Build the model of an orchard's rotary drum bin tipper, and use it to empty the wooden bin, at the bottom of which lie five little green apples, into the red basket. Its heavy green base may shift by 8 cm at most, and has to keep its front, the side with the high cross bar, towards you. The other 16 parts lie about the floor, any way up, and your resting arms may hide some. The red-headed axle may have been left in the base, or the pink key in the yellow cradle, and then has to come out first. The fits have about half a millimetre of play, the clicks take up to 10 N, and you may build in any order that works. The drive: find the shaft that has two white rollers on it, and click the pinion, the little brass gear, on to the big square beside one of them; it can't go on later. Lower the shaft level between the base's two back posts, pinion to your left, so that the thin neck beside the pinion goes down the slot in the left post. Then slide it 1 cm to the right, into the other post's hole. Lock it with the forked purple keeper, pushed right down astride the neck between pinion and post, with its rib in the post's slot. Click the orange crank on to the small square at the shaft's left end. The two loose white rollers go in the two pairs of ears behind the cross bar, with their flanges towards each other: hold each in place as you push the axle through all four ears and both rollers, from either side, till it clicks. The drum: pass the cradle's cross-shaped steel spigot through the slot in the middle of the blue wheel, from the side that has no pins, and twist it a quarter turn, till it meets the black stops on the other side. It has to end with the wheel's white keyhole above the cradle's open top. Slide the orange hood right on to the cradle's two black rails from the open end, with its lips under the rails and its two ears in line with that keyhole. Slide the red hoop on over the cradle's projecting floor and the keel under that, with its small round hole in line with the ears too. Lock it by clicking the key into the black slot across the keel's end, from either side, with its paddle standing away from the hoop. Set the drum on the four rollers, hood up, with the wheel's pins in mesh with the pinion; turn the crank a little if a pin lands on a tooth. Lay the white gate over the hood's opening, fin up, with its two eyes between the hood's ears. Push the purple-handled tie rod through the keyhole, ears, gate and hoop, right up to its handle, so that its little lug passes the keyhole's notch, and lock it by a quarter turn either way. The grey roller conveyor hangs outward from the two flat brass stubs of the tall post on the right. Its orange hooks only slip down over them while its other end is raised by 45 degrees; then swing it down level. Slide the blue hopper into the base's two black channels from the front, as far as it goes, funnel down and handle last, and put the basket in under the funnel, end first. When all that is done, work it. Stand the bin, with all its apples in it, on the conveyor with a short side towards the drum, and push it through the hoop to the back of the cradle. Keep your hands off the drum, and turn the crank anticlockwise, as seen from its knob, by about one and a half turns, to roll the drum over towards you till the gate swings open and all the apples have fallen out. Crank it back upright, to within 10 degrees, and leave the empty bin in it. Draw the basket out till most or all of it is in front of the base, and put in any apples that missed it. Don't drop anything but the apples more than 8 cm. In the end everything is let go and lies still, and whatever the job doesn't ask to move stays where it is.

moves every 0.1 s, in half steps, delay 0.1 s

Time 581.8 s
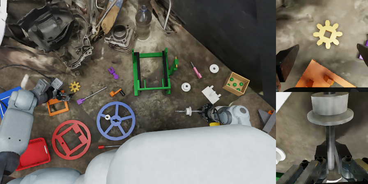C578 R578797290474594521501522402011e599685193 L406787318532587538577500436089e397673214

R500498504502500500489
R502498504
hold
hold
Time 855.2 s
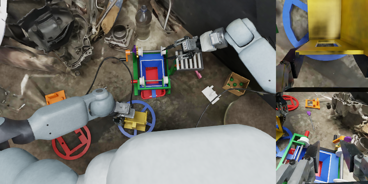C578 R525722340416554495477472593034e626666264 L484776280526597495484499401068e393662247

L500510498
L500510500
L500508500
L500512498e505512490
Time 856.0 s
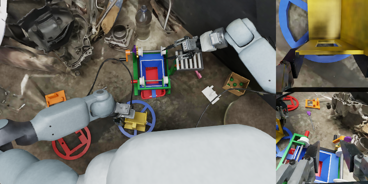C578 R525722340416554495477472593034e626666264 L484779280526597495484499401068e394665245

L500506500
L500504500
hold
hold
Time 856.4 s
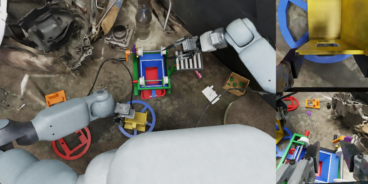C578 R525722340416554495477472593034e626666264 L484780280526597494484499401068e394665246

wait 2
L502500506500516500490
L503500512500534500490
L505500516500538500490
L503502516500538500490
L503500516500538500490
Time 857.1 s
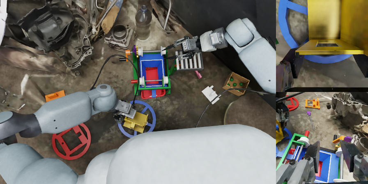C578 R525722340416554495477472593034e626666264 L485780282524596489462499408068e397664253

L502500520500538502490
L506500521500538502490
L509500519502538500490
L507500517502538500490
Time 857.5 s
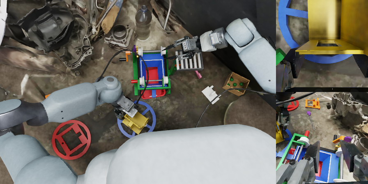C578 R525722340416554495477472593034e626666264 L487780285520596482437499422068e402664262

L507500515500538502490
L509500515500538502490
L509500515500538500490e530506528
L509500513500538500490e530506526
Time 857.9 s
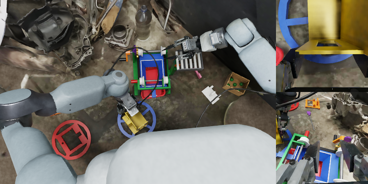C578 R525722340416554495477472593034e626666264 L489780287515596477417499443068e408664269

L511500513500536502490
L513500511502536502490
L513500511502538500490
L511500509500538500490
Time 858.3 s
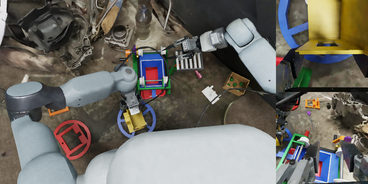C578 R525722340416554495477472593034e626666264 L492780289508596474405499469068e414664275

L511500509500538502490
L512500507502538502490
L512500505502536500490
L506500504500520500490
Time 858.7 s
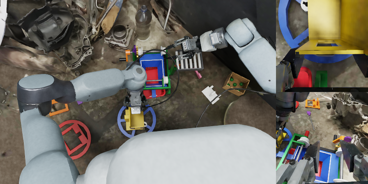C578 R525722340416554495477472593034e626666264 L496780289501596473400500497068e422664281

L506500504500520502490
L508500503500528502490
L508500503502524500490
L504500502502520500490
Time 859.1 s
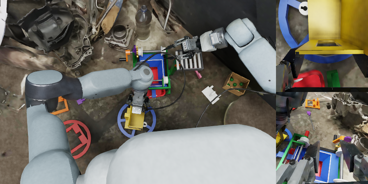C578 R525722340416554495477472593034e626666264 L498780289496596474401500514068e427663284

L506500500500524500490e526482526
L504500502500516502490e520484522
L498500504
L496500502
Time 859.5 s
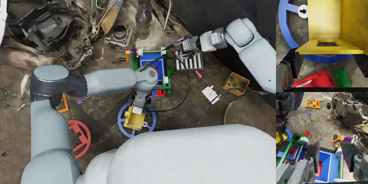C578 R525722340416554495477472593034e626666264 L499780289493596474404500527068e430661287

L496500502
L496500502
L496500502
L496500502
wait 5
L502500500500508500490
L506500498500516500490
L508500497500516498490
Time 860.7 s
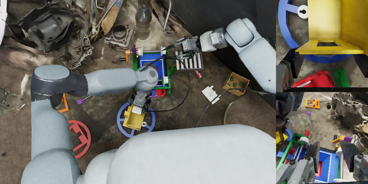C578 R525722340416554495477472593034e626666264 L499780289491596475405499530068e431661288

L508500497500514498490
L506500498500508500490e513486515
L504500498e511486513
hold
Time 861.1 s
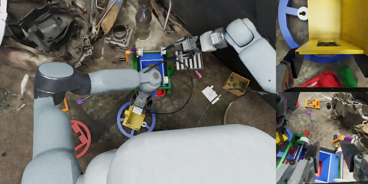C578 R525722340416554495477472593034e626666264 L500780289489596476407499537068e433660290

hold
hold
L502494500
L502488500
L500488500500496498490
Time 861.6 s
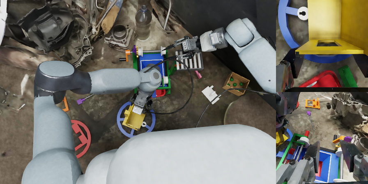C578 R525722340416554495477472593034e626666264 L500780289489596476407499537068e434659290

L500492500500490498490
L498494500500488500490e493486508
L500496500500486500490e495484508
L496496502500486498490
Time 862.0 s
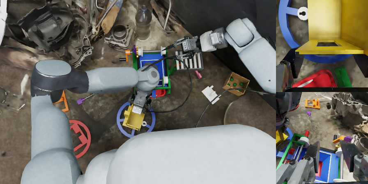C578 R525722340416554495477472593034e626666264 L499779290491596475405499530068e432658291

L496498500500486498490
L496498500500486500490
L502496498498486498490
L498498496498486498490
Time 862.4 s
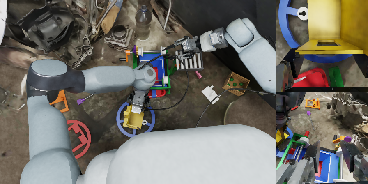C578 R525722340416554495477472593034e626666264 L497779290493597475402499520068e429657290

L498498498500486498490
L500498496500486498490
L500498496498484498490
L502504496498490498490
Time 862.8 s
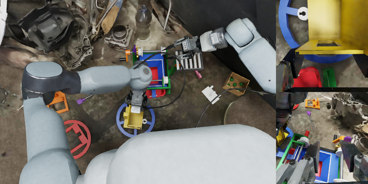C578 R525722340416554495477472593034e626666264 L496779290496597475401499511068e427657289

L504510496
L508508499500504500490
L508504499500510500490
L508502497500514500490
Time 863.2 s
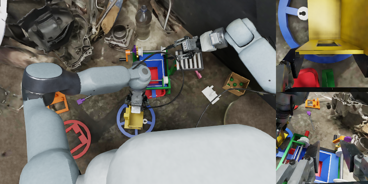C578 R525722340416554495477472593034e626666264 L496780290497596474400499508068e427658288

L506500498500514500490
L506500500500508500490
hold
hold
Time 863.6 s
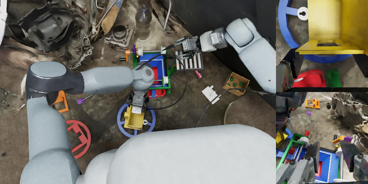C578 R525722340416554495477472593034e626666264 L498780290495596474401499515068e429658289

hold
L500500500500500500519
L500500500500500500519
L500500500500500500517
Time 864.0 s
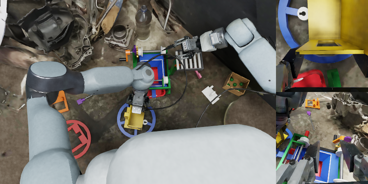C578 R525722340416554495477472593034e626666264 L498780290495596474401499515074e429658289

L500500500500500500506
L503466508
L505434518
L513430535502498498500
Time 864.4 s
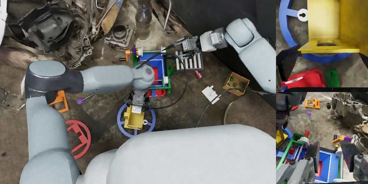C578 R525722340416554495477472593034e626666264 L497776290494596473401498515086e428656290

L515446539500496498500
L482476525500482498500
L449496516500470498500
L428508503498466498500
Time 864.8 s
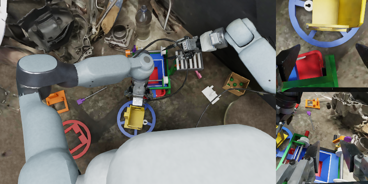C578 R525722340416554495477472593034e626666264 L496768297498596474400499506086e424651291

L434506501498468496500
L434506499496468498460
L434508501498468498460
L434508503498468498460
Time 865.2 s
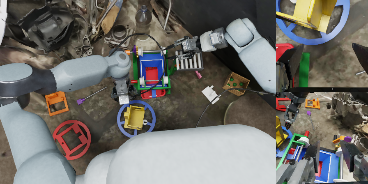C578 R525722340416554495477472593034e626666264 L481769298506596473402501482067e410648283

L432508501498468498479
L434508503498468498491
L430508503498466498500
L429508505498466498500
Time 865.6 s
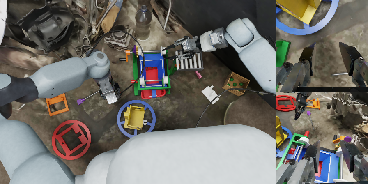C578 R525722340416554495477472593034e626666264 L469770299512596473407502463037e400646275

L427510505498468498500
L429510505498468500500
L427510505498466500500
L429508507500466498500e468498447
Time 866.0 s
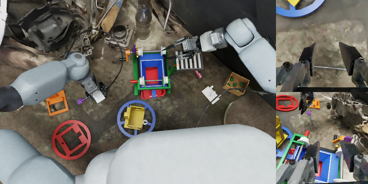C578 R525722340416554495477472593034e626666264 L453772300521595476420502440037e391644265

L425510504500468500500e472500450
L428510503498468498500
L429508507498466498500
L423510506498466500500
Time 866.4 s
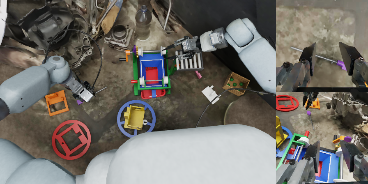C578 R525722340416554495477472593034e626666264 L441773301526594481434503425037e386643257

L425510504498468500500
L423510504498468500500
L423510504498468500500
L423510504498466500500
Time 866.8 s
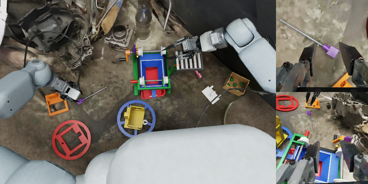C578 R525722340416554495477472593034e626666264 L425775302532594487456502410037e383641250

L423510504498466498500
L423510504500468500500
L421510504500468500500e494508473
L423508504498466500500e496512478
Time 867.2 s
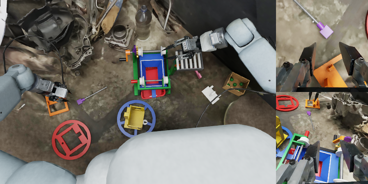C578 R525722340416554495477472593034e626666264 L411776304536593494478502402037e381641246

L422510502498466500500
L421510504498468500500
L420510502498468500500
L426508502498470500500
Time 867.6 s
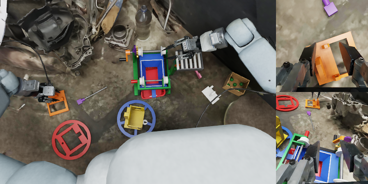C578 R525722340416554495477472593034e626666264 L396778305537593502502501400037e381642243

L440508499498474500500
L452508500498480500500
L472506498498490500500
L476504500500490500500
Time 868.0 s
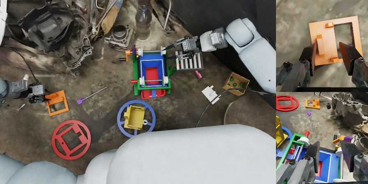C578 R525722340416554495477472593034e626666264 L385779305537593507518500402037e381644242

L478504500500490500500
L476504498498490500500
L482502501498492500500
L482502501500492500500
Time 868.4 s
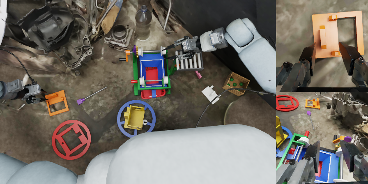C578 R525722340416554495477472593034e626666264 L381779306537592509525499403037e382645243

L484504499500492500500
L484504497500494500500
L486502499500494500500
L490502499
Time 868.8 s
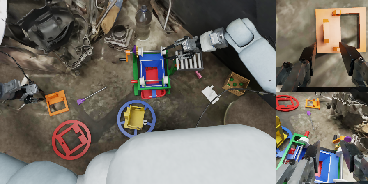C578 R525722340416554495477472593034e626666264 L378780306537592511530499404037e382646243

L496502498
hold
hold
L508520501
L516536503
